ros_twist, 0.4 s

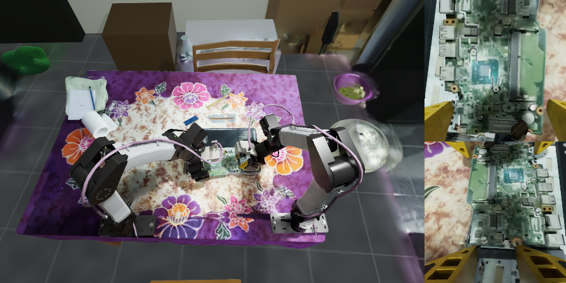R 233 -116 49, -12 72 -68, 99 16 0, 37. L 222 27 49, 8 -42 -90, -99 -16 -1, 94. Camera -154 -2 896, 49 0 -87, -1 -100 -1

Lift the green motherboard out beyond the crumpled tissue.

right_twist: {linear: {x: 0.000, y: 0.000, z: 0.000}, angular: {x: 0.00, y: 0.00, z: 0.00}}
right_gripper: {position: 0.026}
left_twist: {linear: {x: 0.000, y: 0.000, z: -0.001}, angular: {x: 0.00, y: 0.00, z: 0.00}}
left_gripper: {position: 0.094}
